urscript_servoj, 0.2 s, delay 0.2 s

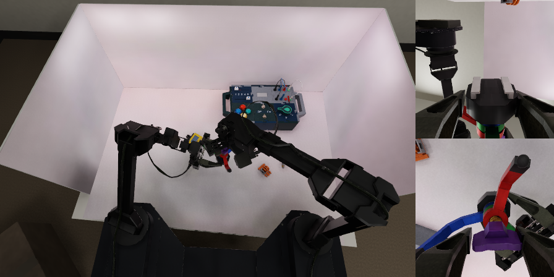R joints 46 9 9 0 72 -161, 263 -9 222, -1 1 -100, -48 88 1, 48. L joints -18 39 31 89 -89 160, 264 -2 141, -28 -96 -1, 96 -28 -1, 51. Camera -13 37 922, 42 2 -91, 4 -100 -1
servoj([0.7954, 0.1522, 0.1632, -0.0023, 1.2515, -2.8029]) # right
rq_move(77) # right
servoj([-0.3057, 0.6824, 0.5368, 1.5466, -1.5456, 2.7864]) # left
rq_move(65) # left

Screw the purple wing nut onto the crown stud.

servoj([0.7988, 0.1620, 0.1737, -0.0080, 1.2360, -2.7893]) # right
rq_move(119) # right
rq_move(106) # left
